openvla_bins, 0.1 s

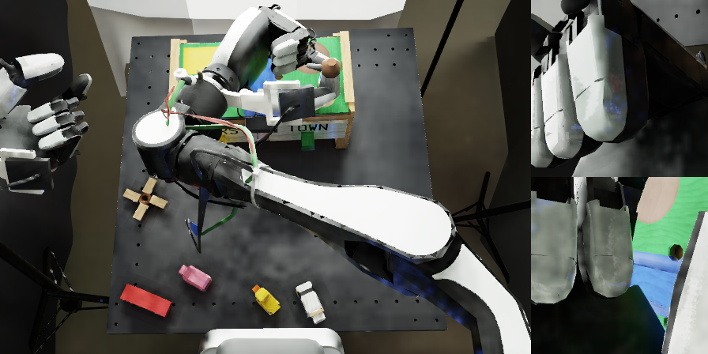R 78 -126 761, 72 29 63, -5 93 -37, 25, tips 39 97 68, 41 47 73, 22 74 4, 36 74 -10, 49 73 -28. L -243 -129 726, 50 -86 3, 38 25 89, 35, tips 24 -101 84, 23 -39 86, 23 -73 23, 39 -70 12, 57 -68 2. Camera 839, -5 -35 -94

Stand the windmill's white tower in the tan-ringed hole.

128 128 128 129 129 130 1 128 128 128 128 128 128 128 128 128 128 128 128 128 128 128 128 128 128 128 128 128 109 128 128 128 128 128 128 128 128 128 128 128 128 128 128 128
